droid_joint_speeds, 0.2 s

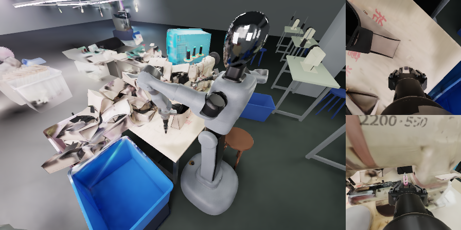R joints -115 23 61 90 73 -12 -1, 467 -666 153, 85 -18 -50, -21 -98 -1, 19. L joints 139 68 -57 -108 -26 15 31, 362 155 12, 0 1 -100, -65 76 0, 28. Camera -168 753 928, 45 -59 -67, -79 -61 1

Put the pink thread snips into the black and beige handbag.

[0.00, 0.00, 0.00, 0.00, 0.00, 0.00, 0.00, 1.00, -0.02, 0.01, -0.01, 0.00, -0.02, 0.01, 0.03, 0.78]
